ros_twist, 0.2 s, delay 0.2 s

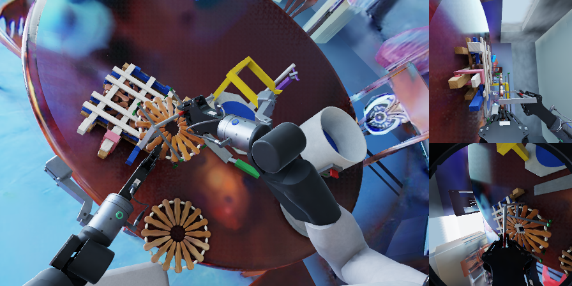R 466 -86 181, 67 27 -70, -61 -35 -71, 8. L 405 -42 102, 76 -65 1, -2 0 100, 6. Camera 136 197 697, 38 -51 -77, -22 -86 46

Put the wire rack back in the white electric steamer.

right_twist: {linear: {x: 0.000, y: 0.000, z: 0.000}, angular: {x: 0.00, y: 0.00, z: 0.00}}
right_gripper: {position: 0.000}
left_twist: {linear: {x: 0.000, y: 0.001, z: -0.004}, angular: {x: -0.01, y: -0.02, z: 0.00}}
left_gripper: {position: 0.019}
